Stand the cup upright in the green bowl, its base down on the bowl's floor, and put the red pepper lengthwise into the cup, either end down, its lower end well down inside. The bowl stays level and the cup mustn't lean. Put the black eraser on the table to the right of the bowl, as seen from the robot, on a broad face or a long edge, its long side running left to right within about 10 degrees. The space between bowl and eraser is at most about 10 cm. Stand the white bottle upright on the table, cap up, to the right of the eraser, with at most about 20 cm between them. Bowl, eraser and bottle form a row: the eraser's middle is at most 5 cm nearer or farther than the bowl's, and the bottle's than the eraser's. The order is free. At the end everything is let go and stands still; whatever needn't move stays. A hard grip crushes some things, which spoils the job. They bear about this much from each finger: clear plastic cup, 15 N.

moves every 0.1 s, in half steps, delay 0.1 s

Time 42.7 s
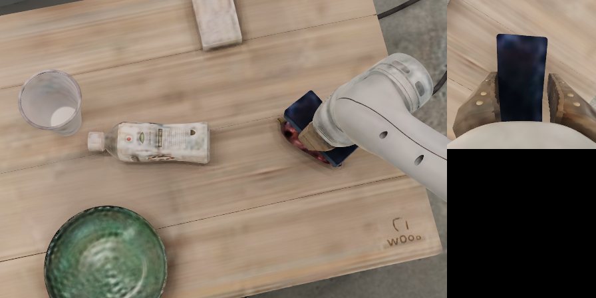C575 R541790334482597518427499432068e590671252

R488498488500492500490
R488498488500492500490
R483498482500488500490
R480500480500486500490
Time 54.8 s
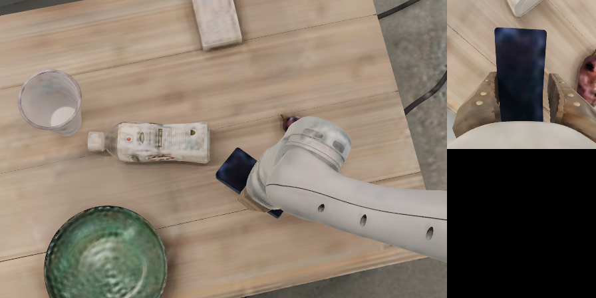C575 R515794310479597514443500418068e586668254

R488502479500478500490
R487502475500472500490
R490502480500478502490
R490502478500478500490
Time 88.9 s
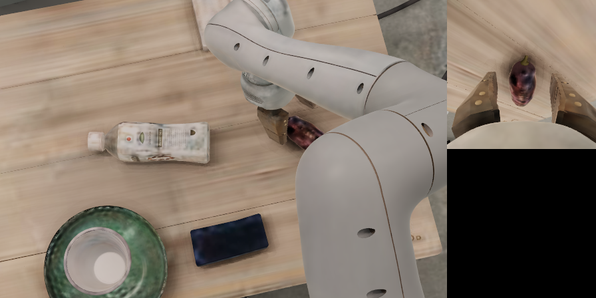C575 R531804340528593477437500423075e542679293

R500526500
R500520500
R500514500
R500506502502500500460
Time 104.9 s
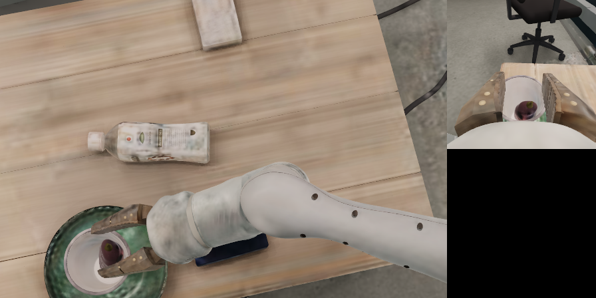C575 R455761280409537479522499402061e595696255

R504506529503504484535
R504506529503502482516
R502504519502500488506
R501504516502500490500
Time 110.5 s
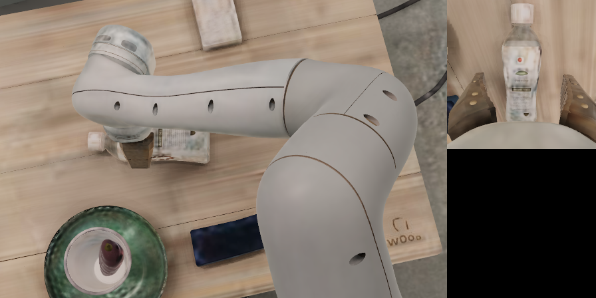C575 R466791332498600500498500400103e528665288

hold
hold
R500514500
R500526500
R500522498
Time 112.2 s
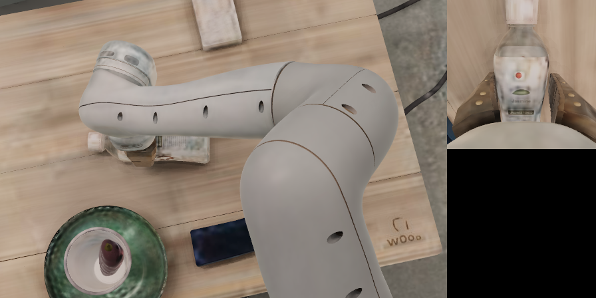C575 R466804332499600500498500400070e525672293

R500500500500500500471
R500500500500500500472
R500500500500500500472
R500488500
R500476500
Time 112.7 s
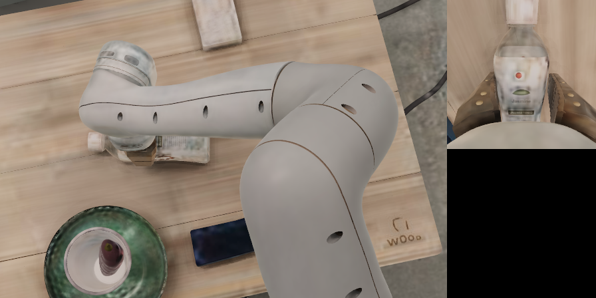C575 R466803332499600500498500400069e525672292

R498476500
R498476500
R500472500
R502466500
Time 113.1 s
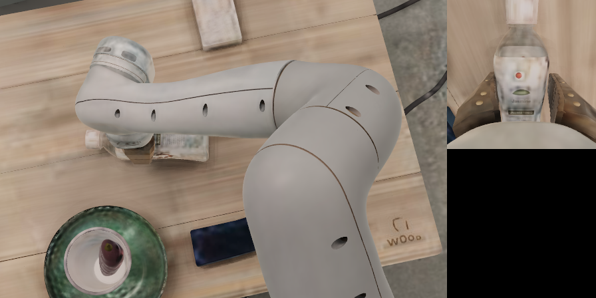C575 R466798332499600500498500400069e525669291

R502466500
R500468500
R500468500
R500478500
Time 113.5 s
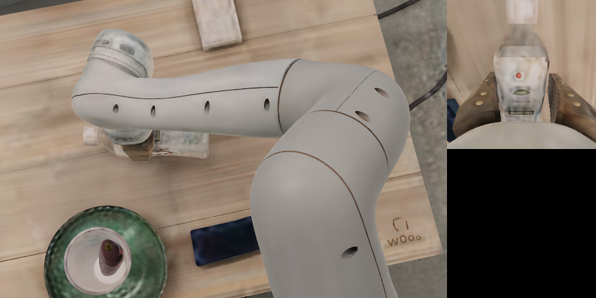C575 R466793332499600500498500400069e526666289

R500490502
hold
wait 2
R511494496501500506490
R520490492502502513490
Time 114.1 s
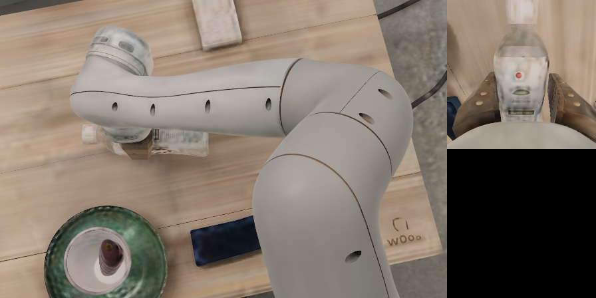C575 R466791332498600500498500400069e528665288

R531488490501504515490
R531486490501502515490
R526490493502502511490
R524490492502504511490
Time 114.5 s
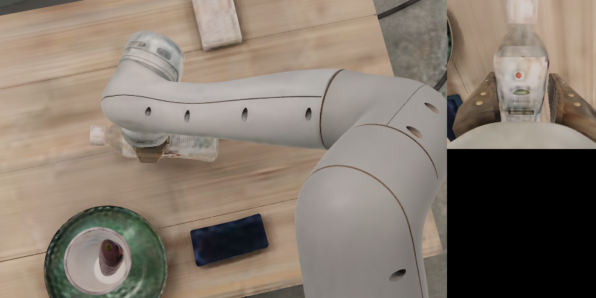C575 R470789330488599502497501400069e537663284

R524490490502502513490
R531490490502502513490
R531490490502504513490
R531490490503504515490
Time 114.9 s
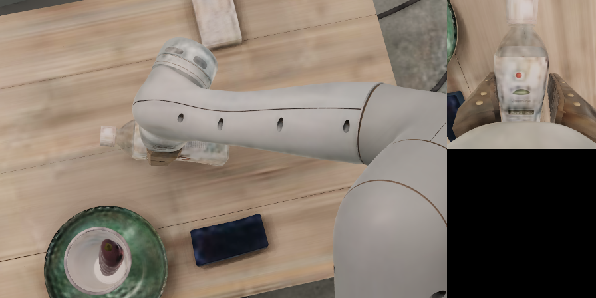C575 R474787328479598503495502400069e546661280

R524494492502502511490
R526494493500502508490
R522492490502502513490
R531492488503504515490
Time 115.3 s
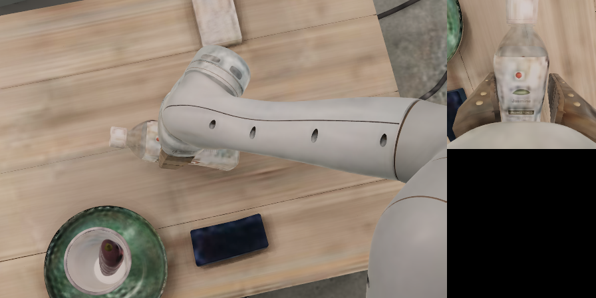C575 R479786327470595505494503400069e554660275

R533492488501504515490
R533492488502502513490
R522496492502502509490
R522498490500504510490
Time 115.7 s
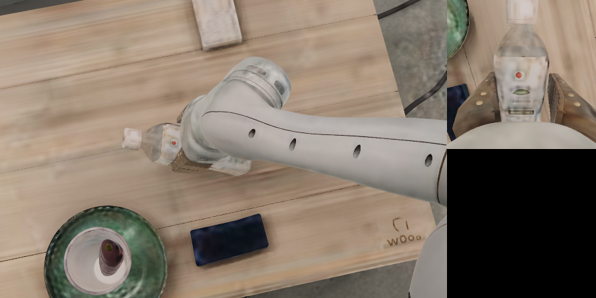C575 R484784325461592507492504400069e564660269

R523496488501502515490
R533496488501504515490
R531496488502504513490
R531496488502504513490
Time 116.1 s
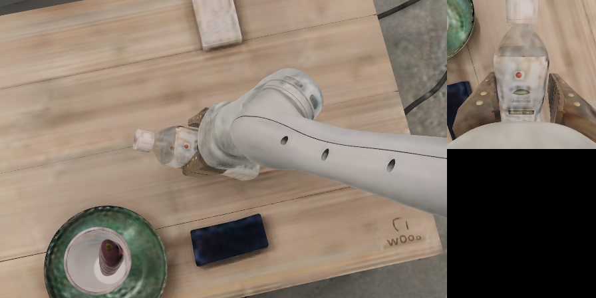C575 R488782323453588509490505401069e572662264

R522498490500502510490
R522498490500502510490
R522496490502502513490
R531496490501504515490
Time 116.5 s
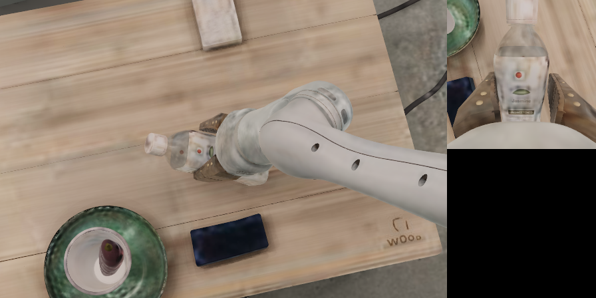C575 R492781321446583510489505401069e580664258

R531496490501506515490
R530494492501506515490
R522496492502502511490
R522498492502504511490
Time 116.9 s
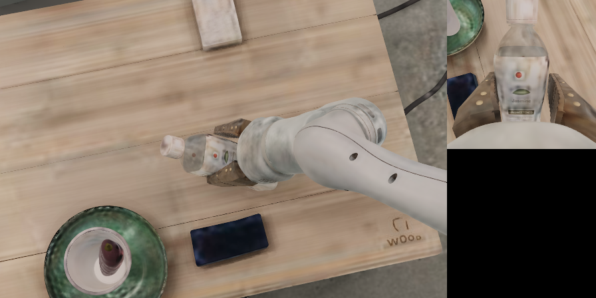C575 R498780319438577513487506401069e590669250

R522496490501504515490
R529496489501504515490
R531496490501504515490
R531494490501504516490
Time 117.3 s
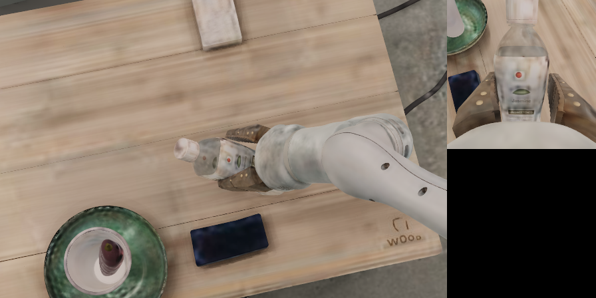C575 R503779317431570515485506401069e597675243

R522498492500504510490
R522498492500504510490
R522494490501502515490
R531498490501504515490
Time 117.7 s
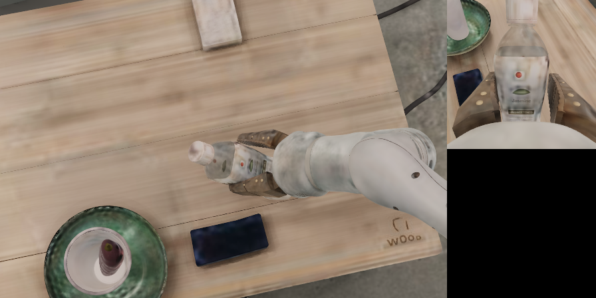C575 R507778315426565516483506402069e603680237

R529496489501504515490
R529494489501504515490
R522498494502504511490
R522498494502502511490
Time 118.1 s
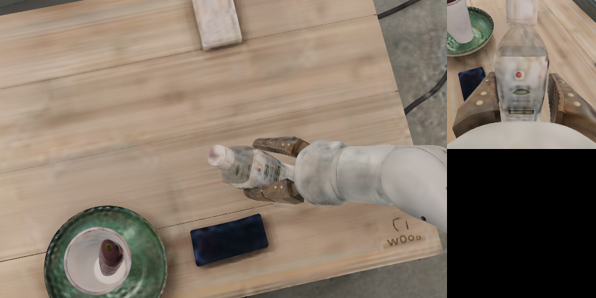C575 R512777313420557519481505402069e609688229

R522496490501502515490
R528496491501504516490
R529496489501504515490
R529496489501504515490
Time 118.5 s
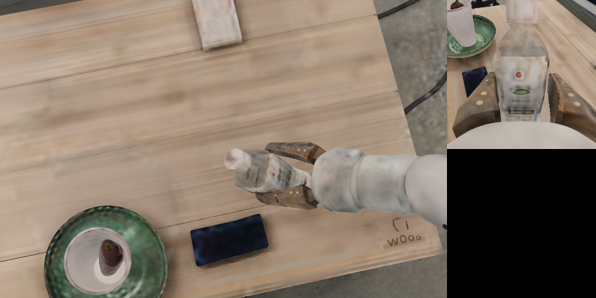C575 R517776311415548520479505402069e613696222

R520498492502502511490
R520498494502504511490
R522496492501504515490
R529498489501504516490
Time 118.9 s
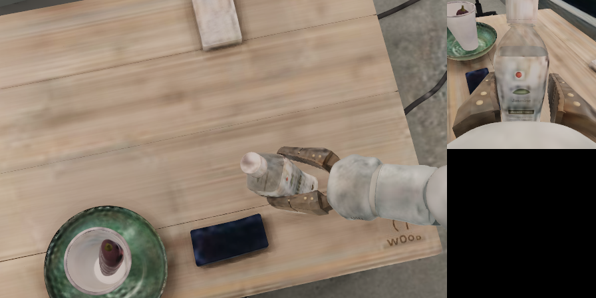C575 R521775309412541522478504403069e616702216

R529498489501502515490
R529496489503502515490
R519498496502504511490
R520500494500504510490
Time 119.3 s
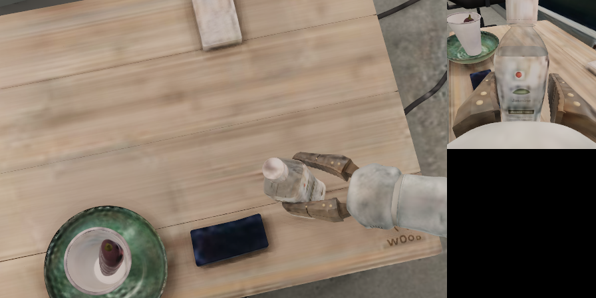C575 R526775307408532524476504403069e618709210

R522496490501502515490
R529498489503504517490
R528498491503504515490
R529498489501502515490
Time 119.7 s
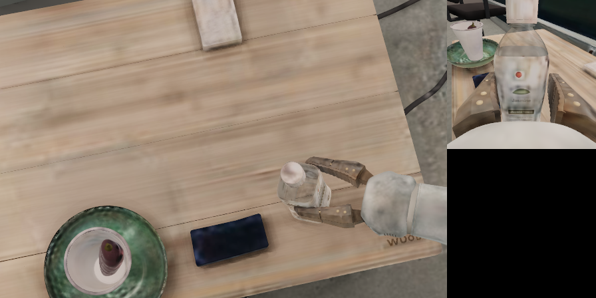C575 R531774305406523526474503403069e620716204

R520498494500502510490
R520500494502504511490
R522498490504502513490
R529502489501502515490
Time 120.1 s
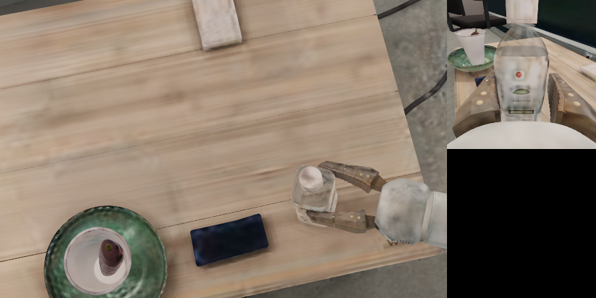C575 R536774303405514527473502404069e620722200

R528500491501504516490
R526500491503504517490
R518502493502502511490
R518506493501502506490
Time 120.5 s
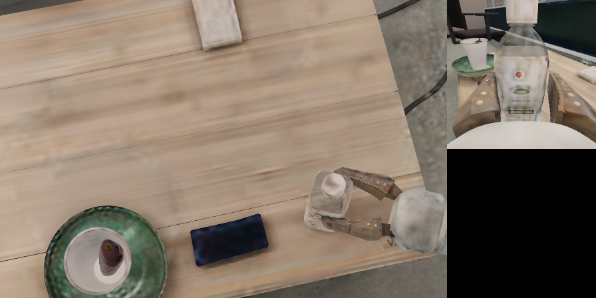C575 R541774301404504529471500404069e620729196

R522508492501502506490
R526512491500502508490
R520512492501502506490
R509520496
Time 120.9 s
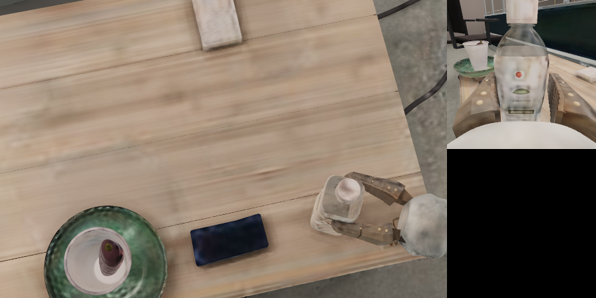C575 R545775300404499529471500404069e620732194

R502526498
R500526498
R498520500
R498518500
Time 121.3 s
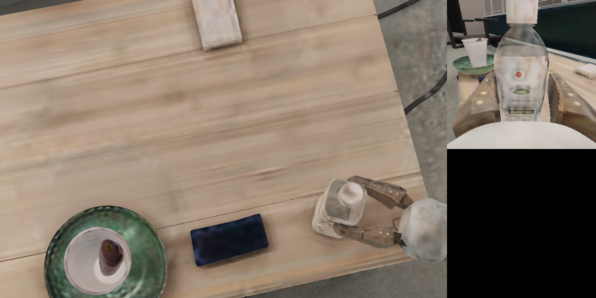C575 R546779299405498530470499405069e620735194

R498514500
R498510500
R498506500500498500536
R498504498500498500536
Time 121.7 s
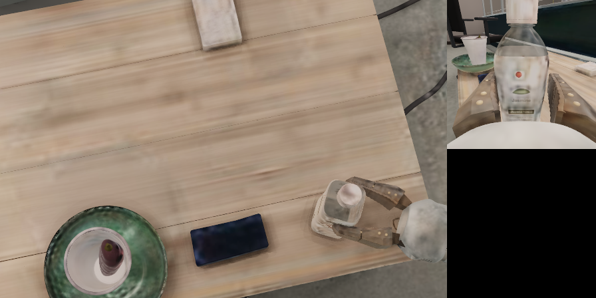C575 R546781299405498530470499405072e620737194

R498502500500500500527
R500502500500500500508
hold
hold
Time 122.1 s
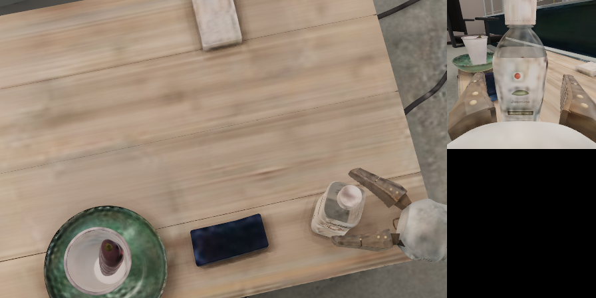C575 R546782299405498530470499404103e620737194

hold
R511498496
R522494492
R526490493
R525486495
R525482495
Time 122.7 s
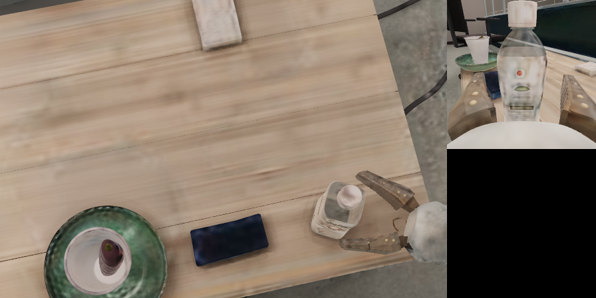C575 R549781298404498529471500404104e620736193

R526482493
R526482493
R526480493
R527480495
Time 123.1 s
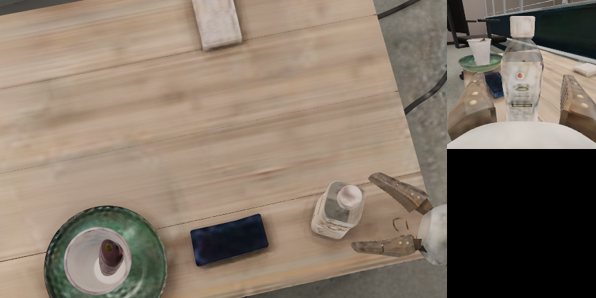C575 R555777296404498529471500404104e620733191

R523484496
R519482496
R517476495
R519472496
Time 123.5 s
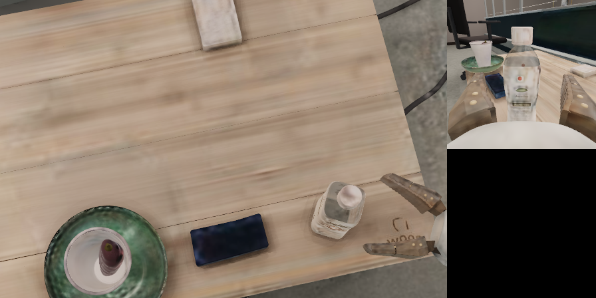C575 R558774295404498529471499404104e620731190

R517470495
R517470497
R517470497
R519472498
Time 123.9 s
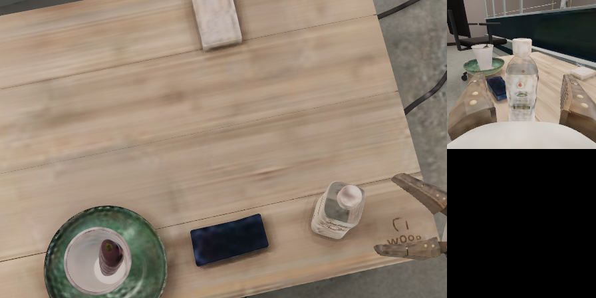C575 R561769294404498529471499404104e620728188

R515476497
R515476497500500500506
R515474495500500500506
R517472497
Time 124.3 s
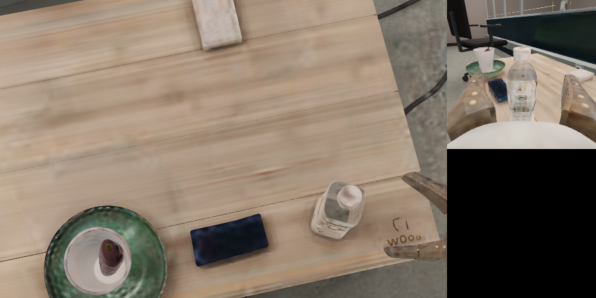C575 R564765294404498529471499404108e621725187

R517470495
R517470495
R519470498
R517470497
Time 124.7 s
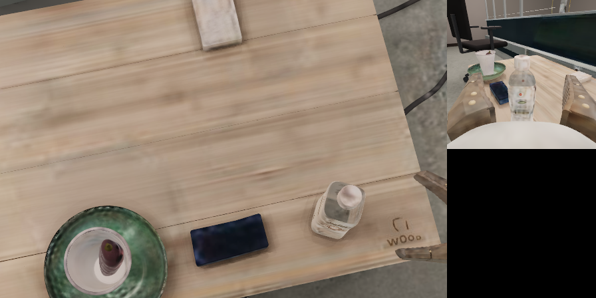C575 R567759293404498529471499404109e620722186

R515474497
R509484498
R504492499
R502496500
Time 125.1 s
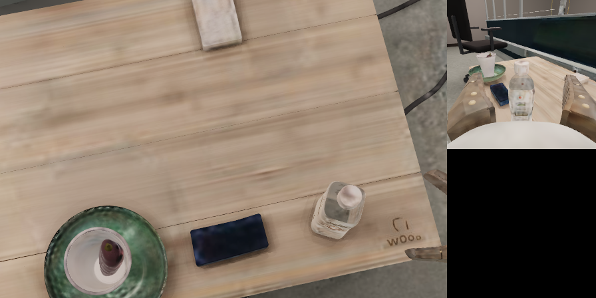C575 R569756292404499529471500404109e620720185

hold
hold
hold
hold
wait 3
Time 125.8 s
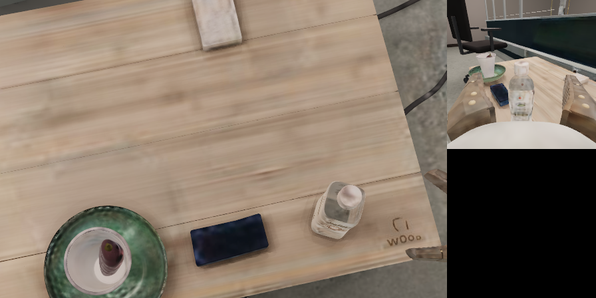C575 R569756292404498529471499404109e620720185

hold
hold
hold
hold
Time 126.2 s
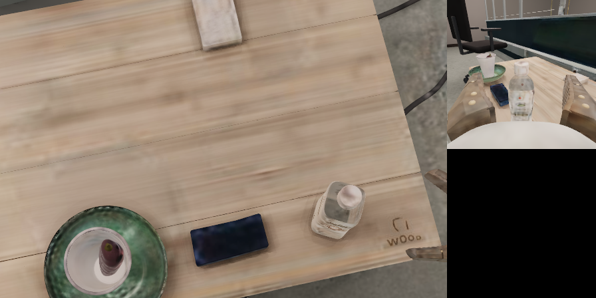C575 R569756292404498529471499404109e620720185

hold
hold
hold
hold
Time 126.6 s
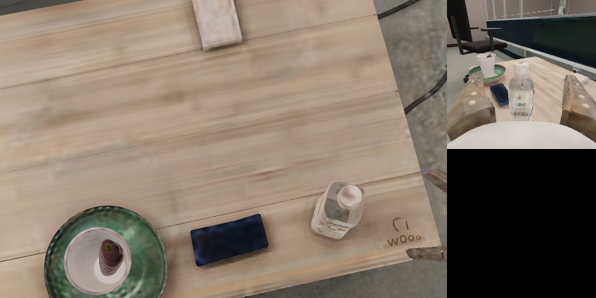C575 R569756292404498529471499404109e620720185

hold
hold
hold
hold
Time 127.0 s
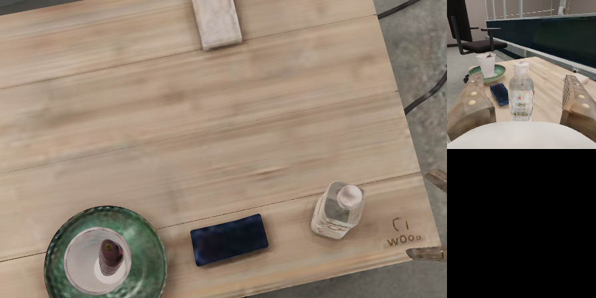C575 R569756292404498529471499404109e620720185

done
